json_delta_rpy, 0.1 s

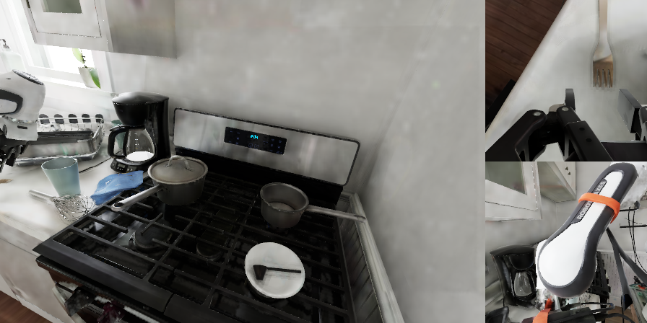R 329 370 78, -29 38 -88, 83 56 -2, 44. Camera 123 -601 480, 83 34 -44, 42 -90 11

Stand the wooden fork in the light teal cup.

{"arm": {"position": {"x": -0.1, "y": 1.2, "z": -0.5}, "rotation": {"roll": 0.3, "pitch": 0.0, "yaw": -0.2}}}
